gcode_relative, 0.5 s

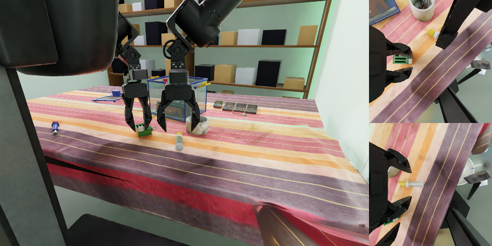R 188 -217 52, -3 -1 -100, -35 94 0, 80. L 204 -60 38, -12 -12 -98, -69 73 -1, 34. Camera -361 -415 321, 88 28 -38, 31 -95 0

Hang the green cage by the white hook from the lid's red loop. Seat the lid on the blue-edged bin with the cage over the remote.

T1 G91 G1 X0.0 Y0.0 Z0.0 A0.0 B0.0 C0.0 S79.7
T2 G91 G1 X2.7 Y3.7 Z25.0 A0.0 B0.0 C0.0 S34.4
